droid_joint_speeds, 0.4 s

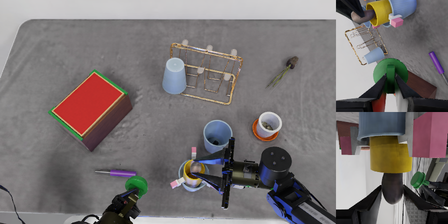R joints 29 58 16 28 -50 167, 184 -57 180, 17 97 -18, -98 17 0, 30. L joints -100 61 53 -65 -55 41, 111 92 215, 75 -31 -58, -38 51 -77, 11. Camera 1 -6 864, 44 3 -90, 2 -100 -3

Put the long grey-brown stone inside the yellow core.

[0.00, 0.14, -0.08, 0.22, 0.00, 0.00, 1.00, 0.00, 0.00, 0.00, 0.00, 0.00, 0.00, 1.00]
